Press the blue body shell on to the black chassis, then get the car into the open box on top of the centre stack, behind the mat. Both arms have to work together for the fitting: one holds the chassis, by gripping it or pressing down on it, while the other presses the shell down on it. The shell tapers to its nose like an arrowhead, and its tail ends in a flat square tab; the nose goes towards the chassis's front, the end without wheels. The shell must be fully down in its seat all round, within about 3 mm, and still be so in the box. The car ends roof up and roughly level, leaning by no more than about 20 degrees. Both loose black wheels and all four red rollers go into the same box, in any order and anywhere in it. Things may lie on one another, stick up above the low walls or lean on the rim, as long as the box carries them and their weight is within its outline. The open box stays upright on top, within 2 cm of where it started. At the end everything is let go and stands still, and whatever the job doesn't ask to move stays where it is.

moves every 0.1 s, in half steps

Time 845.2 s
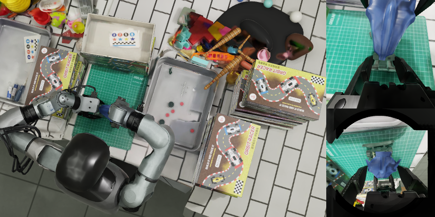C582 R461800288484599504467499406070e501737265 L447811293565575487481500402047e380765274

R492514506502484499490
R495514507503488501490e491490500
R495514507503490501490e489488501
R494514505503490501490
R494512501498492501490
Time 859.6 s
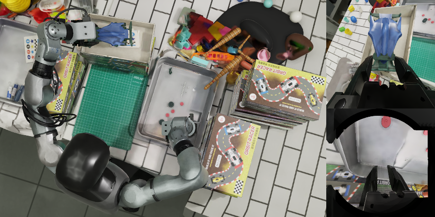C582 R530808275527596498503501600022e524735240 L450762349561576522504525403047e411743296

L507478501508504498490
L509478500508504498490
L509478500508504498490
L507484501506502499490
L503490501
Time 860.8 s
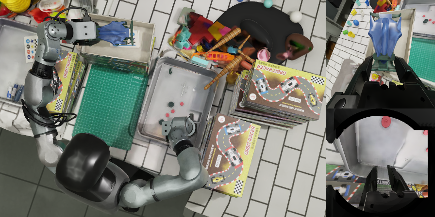C582 R530808275527596498503501600022e524735240 L452760349562575524502529404047e412742296

L497528517
L494526514
L495526512497502499490
L495532507496502500490
L496536504494502501490
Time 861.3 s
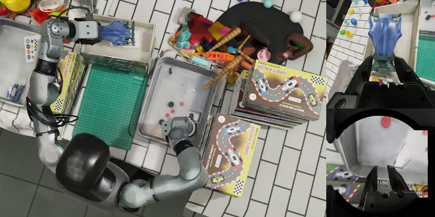C582 R530808275527596498503501600022e524735240 L452766352562575522499528404047e415744297

L495536503494500501490
L496536502494502501490
L498534501494502501490
L498528501
L496524500
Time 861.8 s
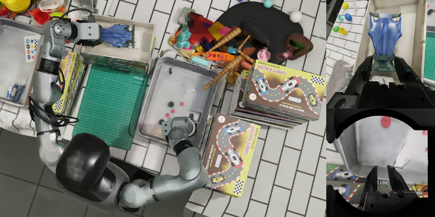C582 R530808275527596498503501600022e524735240 L451772352561577519498525403047e416747297

L497516499
L501510497
L501508497496498497514
L499508498
L499506498
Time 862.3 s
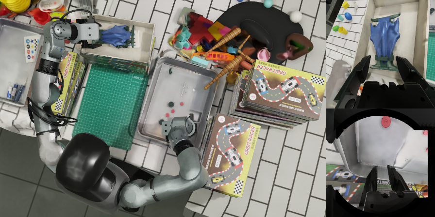C582 R530808275527596498503501600022e524735240 L451773352562576519498526403058e414748298

L499506498497500499492
L497504499497500499491
L498504501497500499495
hold
hold
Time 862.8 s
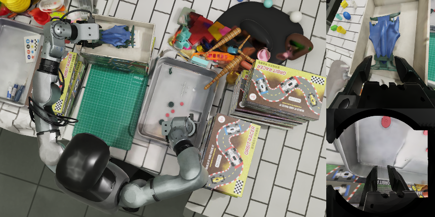C582 R530808275527596498503501600022e524735240 L451774352562576518498524403051e415748298

hold
L500498500500500500504
hold
hold
hold
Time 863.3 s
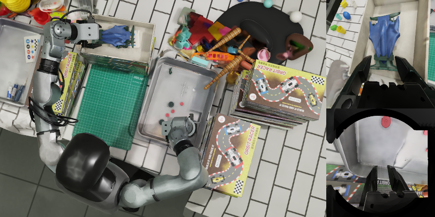C582 R530808275527596498503501600022e524735240 L451774352562576518498524403054e415748298

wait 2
L500498500
L500496500
L500482500504498500500
L500466500507496501500
L499446498512494501500
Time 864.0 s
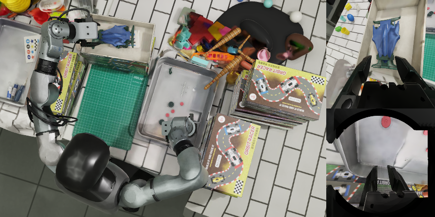C582 R530808275527596498503501600022e524735240 L451769352563575521500527404054e413746297

L496432497513492500500
L472430489512484501500
L453432481510476502500
L440438474506470504500
L442442469504470504500
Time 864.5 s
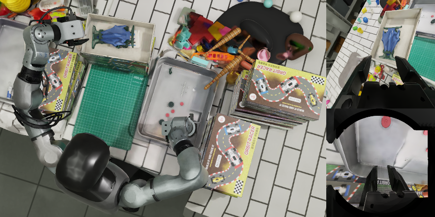C582 R530808275527596498503501600022e524735240 L442752349559571538516535408054e404740292

L444452474504472503500
L452464480502476504500
L474484488500486504500
L487498497500492504500
L496506502
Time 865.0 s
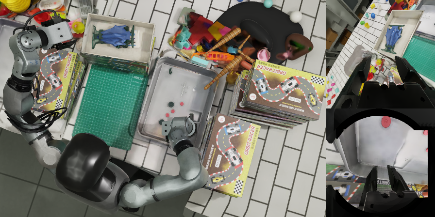C582 R530808275527596498503501600022e524735240 L435745346553571546527537411054e399737289

L496506502
L495504503
L496504502
L497504504
L499504503
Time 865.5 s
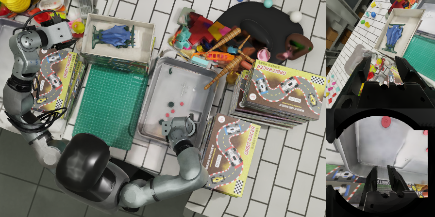C582 R530808275527596498503501600022e524735240 L434746346552572546527538411054e399737289

hold
hold
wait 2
R490500498501506506500
R480500501504514512500
R467500501505524520500
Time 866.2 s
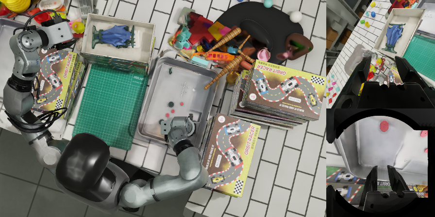C582 R528808275523597498508500600022e524736240 L434746346552572546527538411054e399737289

R458500501507530523500
R453498501508532525500
R453498501509532527500
R453498501509534527500
R456498502508532525500
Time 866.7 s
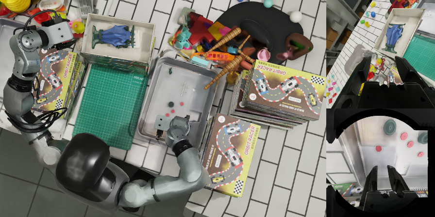C582 R519808275505600500531498595022e525736239 L434746346552572546527538411054e399737289

R467498501505522518500
R471498501504518516500
R474498502504516513500
R476498501504516513500
R479496502504516513500
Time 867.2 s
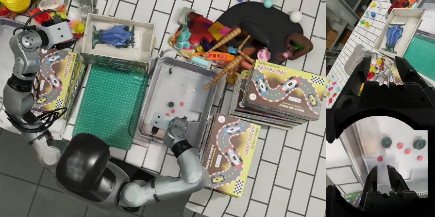C582 R513808275495600503544500590022e525737239 L434746346552572546527538411054e399737289

R485498501503510510500
R485498501503510510500
R485498501504512509500
R480498501504514512500
R485498501502508508500
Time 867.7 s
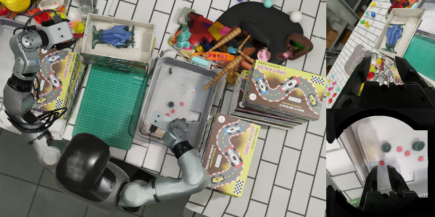C582 R510808275489599506551501586022e526738238 L434746346552572546527538411054e399737289

R491498500
hold
hold
hold
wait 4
R502508499
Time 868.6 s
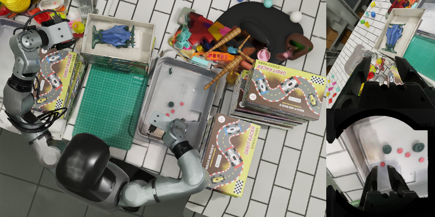C582 R509808275487599506552501585022e526738238 L434746346552572546527538411054e399737289

R504514498
R504518500
R505516502
R506518499
R504516500
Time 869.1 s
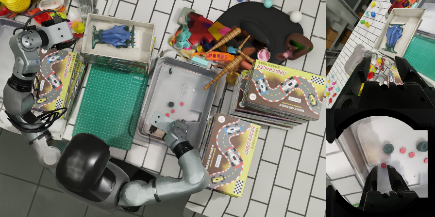C582 R510811274486599506553502585022e526739238 L434746346552572546527538411054e399737289

R505516502
R504512503
R505506502
R504506500501498497485
R504506498500498496485
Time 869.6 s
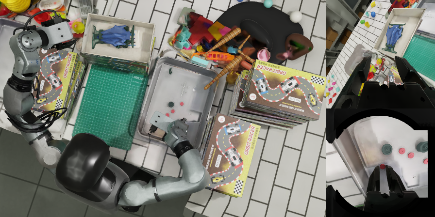C582 R510812275487599508553500585013e526740238 L434746346552572546527538411054e399737289

R502506495497498499493
R502506495497500499495
R502506495497500499495
R502506495497500499495
R502506495
R502506495
R502506495
R502506495
R502506495
R502506495
R502506495
R502506495
R500482496
R501458497
R497430521505510502490
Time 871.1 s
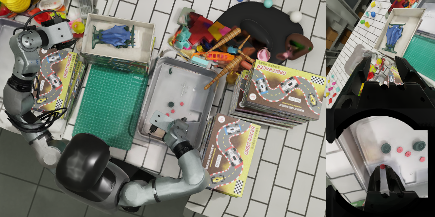C582 R510808276488599508553500585012e526738238 L434746346552572546527538411054e399737289

R493416548514522506490
R489416571521532510490
R491420581523538511490
R490422588526538512490
R490418592528540511490
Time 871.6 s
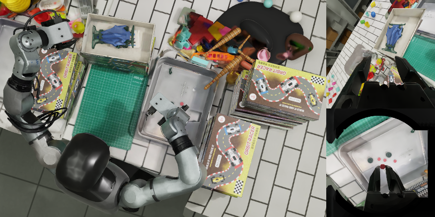C582 R508791291486596525571492569012e523733241 L434746346552572546527538411054e399737289

R490418592528538511490
R492418591528540511490
R494416590530540512490
R489416590530540512490
R491414589529540512490
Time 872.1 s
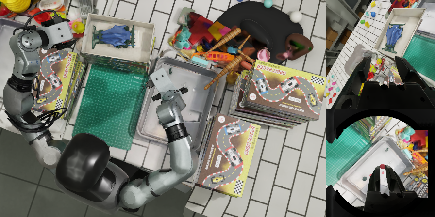C582 R506776310490588547588486545012e516730249 L434746346552572546527538411054e399737289

R491416589529540512490
R485422586530540514490
R477430583530538514490
R463446573530536516490
R457456566530536516490
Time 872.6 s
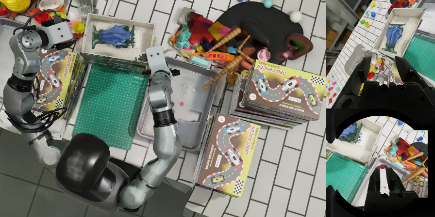C582 R500764328499577564598487516012e505730259 L434746346552572546527538411054e399737289

R464466545525524514490
R455478540523520515490e488532524
R449486541525522514490e491544527
R442478540525518514490
R447478542526520512490
